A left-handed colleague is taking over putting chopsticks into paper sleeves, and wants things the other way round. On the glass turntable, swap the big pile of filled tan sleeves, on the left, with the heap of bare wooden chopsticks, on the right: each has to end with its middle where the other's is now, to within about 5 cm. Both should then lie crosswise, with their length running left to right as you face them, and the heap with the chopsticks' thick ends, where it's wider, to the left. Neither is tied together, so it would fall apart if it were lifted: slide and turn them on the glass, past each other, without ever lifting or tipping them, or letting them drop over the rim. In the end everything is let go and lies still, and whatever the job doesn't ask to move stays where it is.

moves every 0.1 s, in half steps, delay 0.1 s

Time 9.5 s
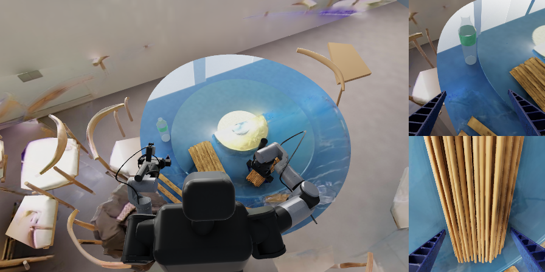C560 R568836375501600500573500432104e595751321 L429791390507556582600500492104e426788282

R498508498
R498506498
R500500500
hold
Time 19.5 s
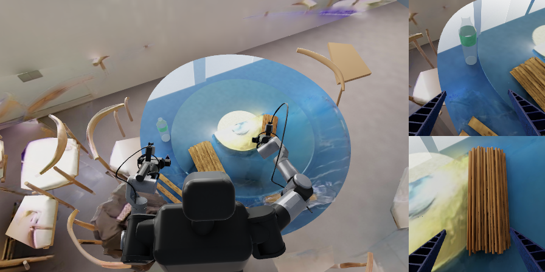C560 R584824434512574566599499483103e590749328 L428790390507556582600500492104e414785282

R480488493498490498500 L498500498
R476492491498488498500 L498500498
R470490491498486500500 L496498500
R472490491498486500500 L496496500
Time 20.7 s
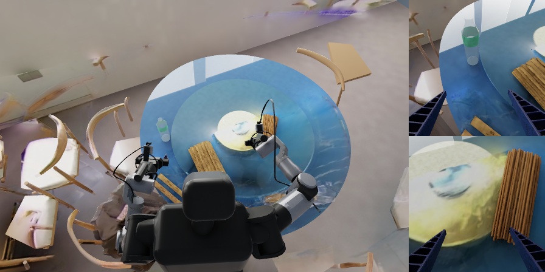C560 R568819429496577563599496511103e593745328 L426789390507556582600500492104e410784282

R480496493498490500500 L494496500
R476496491498488498500 L494496498
R470494491498486498500 L492496498
R470494491498486498500 L492496498
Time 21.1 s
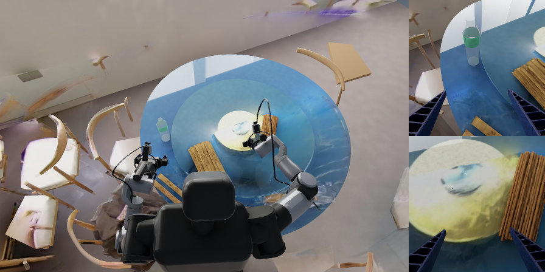C560 R563819428491578562598496519103e593744328 L425788390507556582600500492104e409784282

R472496491498486498500 L492496500
R482498494498492498500 L494496500
R482498494498492498500 L494496500
R474496493498488498500 L494496500
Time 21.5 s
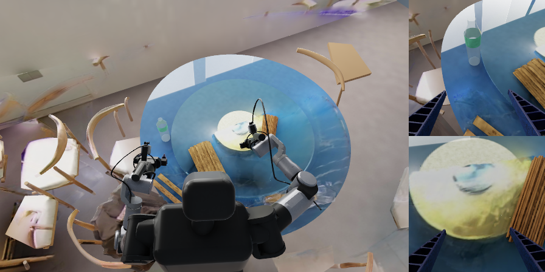C560 R559818426487579560596495527103e593743329 L424788390507556582600500492104e409783282

R468496491498486498500 L492496500
R468498491498486498500e494508502 L492494500
R468500489496484498500e492508504 L492494498
R478500491498490500500 L494496500
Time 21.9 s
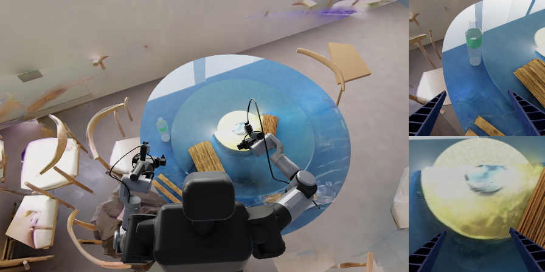C560 R553817425483580557593493537103e592743330 L423787390507556582600500492104e408783282

R480498495498492498500 L494496500
R474496493498488498500 L492496500
R468498491498486498500 L492496500
R470500489498486498500 L492496500
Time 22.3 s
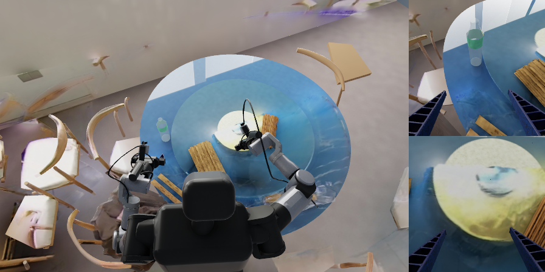C560 R549817424479581555589493544103e591743331 L422786390507556582600500492104e407782282

R466498489498486498500 L492494500
R480498493498492498500 L492496500
R478500493498490498500 L492496500
R474500491498486498500 L492496500
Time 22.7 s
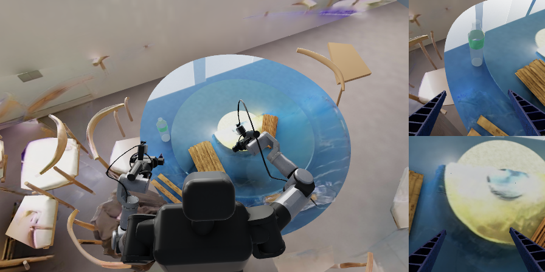C560 R544816422476582552585492552103e590743332 L420785390507556582600500492104e406782282

R470500491498486498500 L492496500
R472500491498488496500 L492496500
R470500491498486496500 L492496500
R478500493498490498500 L494498500
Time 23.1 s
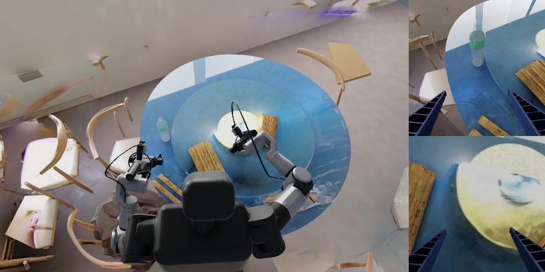C560 R538816421473583548579491560103e588743334 L419785390507556582600500492104e405782282

R480500493498492498500 L494498500
R478502491498488498500 L492496500
R470502489498486498500 L490496500
R472502491498488496500 L492496500
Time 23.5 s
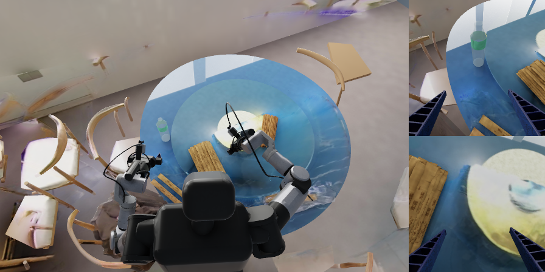C560 R533816419470584545574491567103e587743335 L418784390507556582600500492104e405781282

R470500491498486496500 L492496500
R482500494500490498500 L494498500
R482502494500492498500 L494498500
R474502489498488498500 L494496500
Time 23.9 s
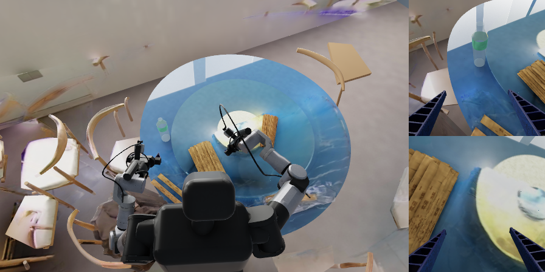C560 R528816418468585542568490573103e584743337 L417783390507556582600500492104e404781283

R468500489498486498500 L492496500
R474500491498486496500 L494496500
R472502491498486496500 L494496500
R480500495500492498500 L494498500
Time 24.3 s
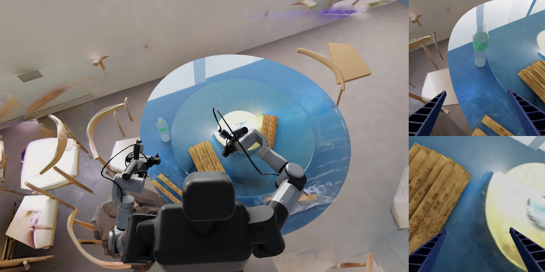C560 R522816416466586538560489579103e582743339 L416783389507556582600500492104e403781283

R482502494500492498500 L494498500
R476502489500488496500 L494498500
R470500489498486496500 L494498500
R470500491498486496500 L494498500
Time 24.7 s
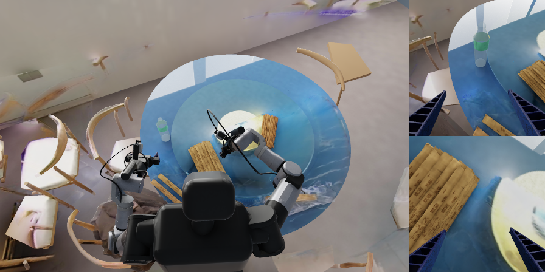C560 R518816415464587535553488584103e580743340 L415782389507556582600500492104e403780283

R472500491500486498500e482510506 L494496500
R482502492500490498500e488510502 L496498500
R482504494500492498500 L496498500
R476502493500488496500 L496498500
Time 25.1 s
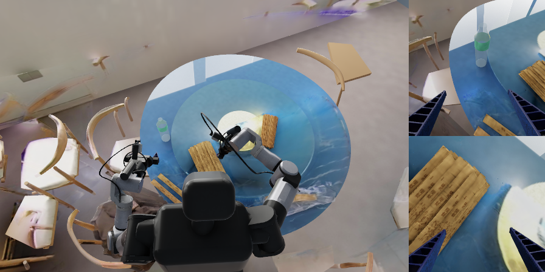C560 R513816413463587532545487588103e576744342 L415782389507556582600500492104e402780283

R472502491500486496500 L496498500
R472502491498488496500 L496498500
R474502489498488496500 L496498502
R480500493500490498500 L496498502
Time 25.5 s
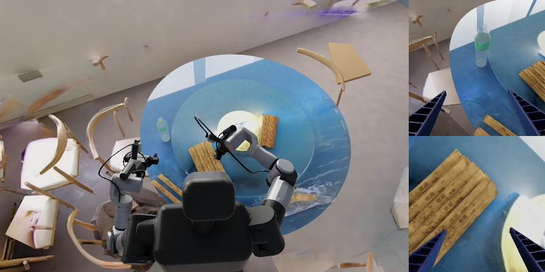C560 R507816412462588528536486592103e573744343 L414781389507556582600500492104e402780283

R482502494500490498500
R476502491500488496500
R472502489500488496500
R472502489500488496500 L496498500
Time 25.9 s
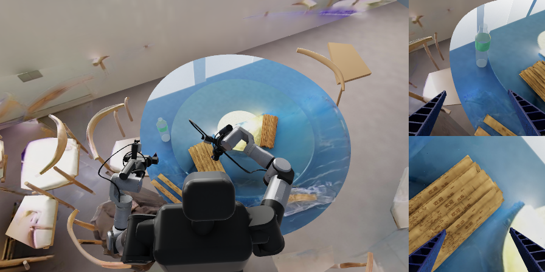C560 R502816410462589525528486595103e570744345 L414781389507556582600500492104e402780283

R474504491500486496500
R480502493500490498500
R482502494500492498500
R476502491500488496500
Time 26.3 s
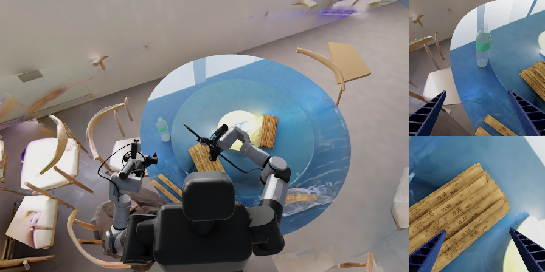C560 R498817409461589522520485597103e566744346 L414781389507556582600500492104e400779283

R470502489500486496500
R474502491500486496500
R474504491500488496500
R482504494500492498500
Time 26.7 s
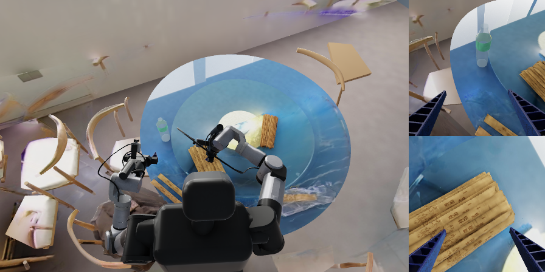C560 R492817407461590519510484598103e562743348 L414781389507556582600500492104e400779283

R480504491500490498500
R478504491500488496500
R470502489500486496500
R474502491502488496500
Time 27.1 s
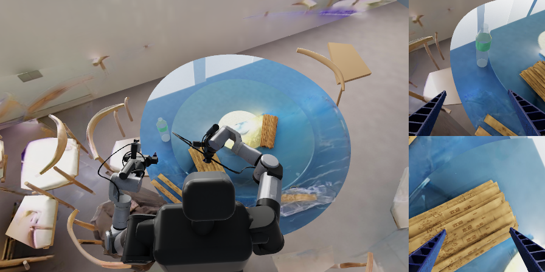C560 R487817405461591516501483599103e557743348 L414781389507556582600500492104e400779283

R474504491502488498500
R482504494500490498500
R480502493500490498500
R476502493502488496500
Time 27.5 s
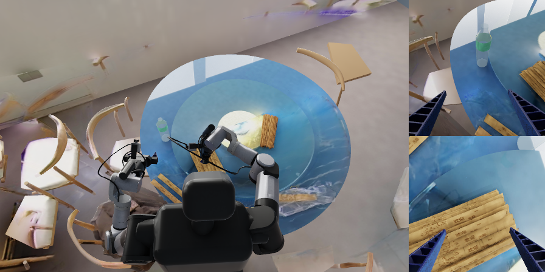C560 R482818404461591513492482598103e553743349 L414781389507556582600500492104e400779283

R474504489502488496500
R478504491500490496500
R482504494500490496500
R482504494500490498500
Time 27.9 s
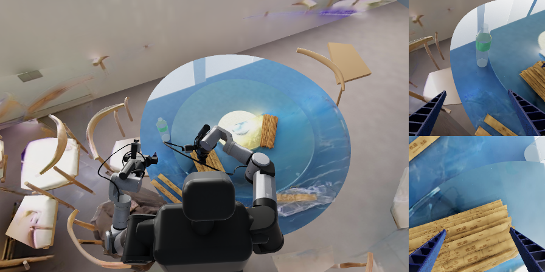C560 R477818402462592511484482597103e548743350 L414781389507556582600500492104e400779283

R486504494500494498500
R488504496502494498500
R488502496502494498500
R488504496500494498500
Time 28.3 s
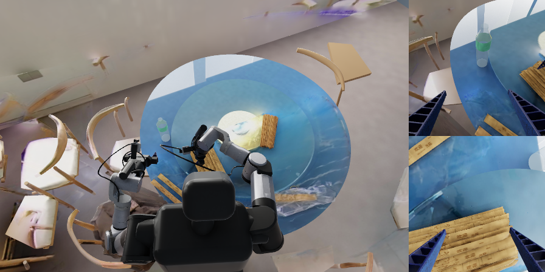C560 R474819401463592510478481596103e545743350 L414781389507556582600500492104e400779283

R488502498500494498500
R490504496500496498500
R492502496502496498500
R492502496502496500500
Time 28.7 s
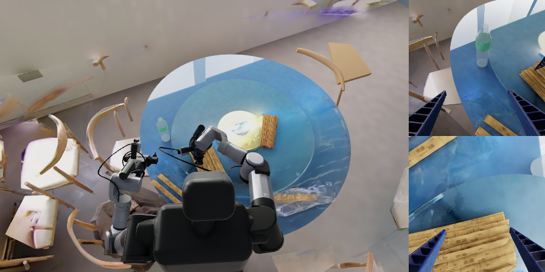C560 R472819401463593509474481595103e543742350 L414781389507556582600500492104e400779283

R490502496500494500500
R488502496
R490502498500496498500
R492502498
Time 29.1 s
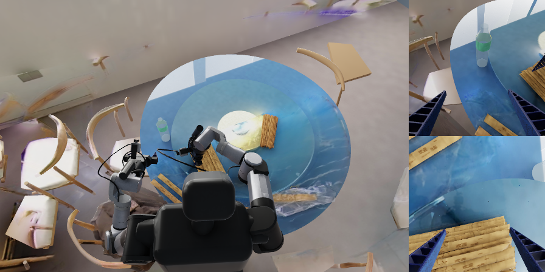C560 R470819400463593508471481594103e541742350 L414781389507556582600500492104e400779283

R492502496500496498500e496488504
R494502496e496486504
R496502500502496498500
R496504498502496498500
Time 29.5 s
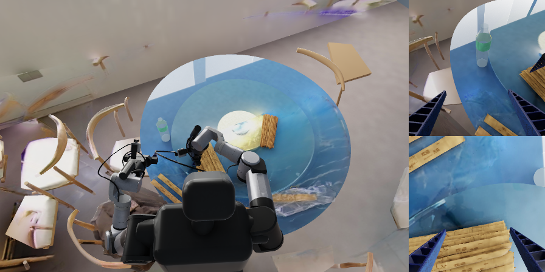C560 R468820400464593507468481593103e539741350 L414781389507556582600500492104e400779283

R494502498
hold
hold
hold
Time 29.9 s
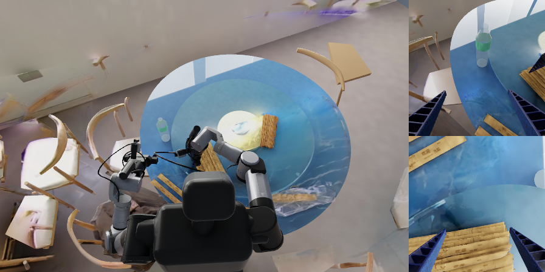C560 R467820399464593507467480592103e538741350 L414781389507556582600500492104e400779283

hold
R498512498
R496524498502500502500
R498532496
R500532494
R500520496
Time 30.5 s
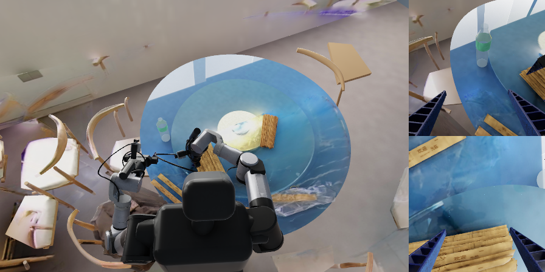C560 R466824399463593508467479592103e538743349 L414781389507556582600500492104e400779283

R506522500502500500500
R510526502
R512530500e500502500
R512526504e496498500
